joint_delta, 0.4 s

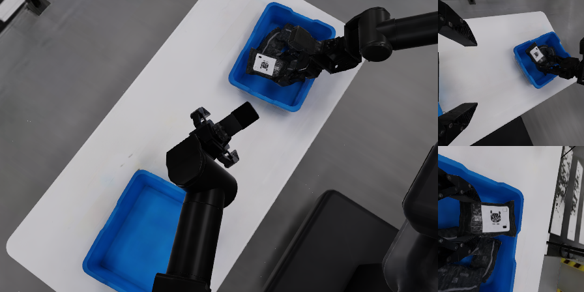R joints -32 -67 60 -100 -76 25 -16, 485 -322 81, 60 17 -78, 28 -96 1, 63. L joints -91 35 -99 -101 30 31 -46, 486 -9 250, 8 -44 -89, -91 33 -25, 104. Camera 294 275 1298, 16 -23 -96, -83 -56 0

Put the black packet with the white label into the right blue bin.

R510525511538522481514460
